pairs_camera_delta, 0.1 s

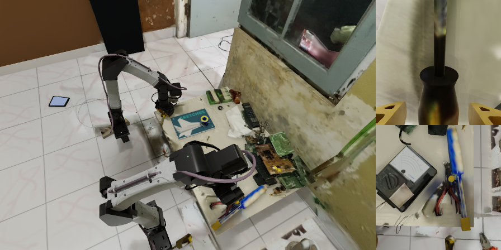R 124 176 645, 45 34 83, 46 71 -54, 94. L -137 -71 1205, -2 61 80, 81 48 -34, 45. Camera 938, 0 -60 -80

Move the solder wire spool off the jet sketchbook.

R: position x=+0 y=+0 z=+0 | L: position x=-1 y=-14 z=-19 rotation rx=+0.0 ry=+0.0 rz=+0.1 grip=+4
